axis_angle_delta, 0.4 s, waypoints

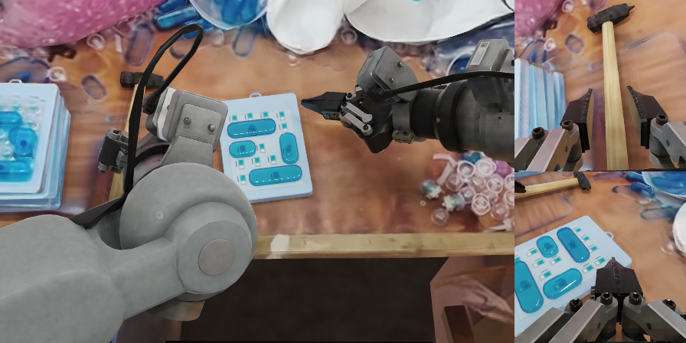R 702 -38 42, 40 75 -53, 88 -47 0, 0. L 655 157 39, 60 33 -73, -9 -88 -47, 28. Camera 302 9 708, 43 1 -90, 0 -100 -1

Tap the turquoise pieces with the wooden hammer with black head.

right position: -0.1 0.0 -0.1; rotation: -0.88 0.47 0.12 0.2
left position: 0.8 0.4 -0.8; rotation: 0.37 0.91 -0.20 0.4; gripper: 2.8
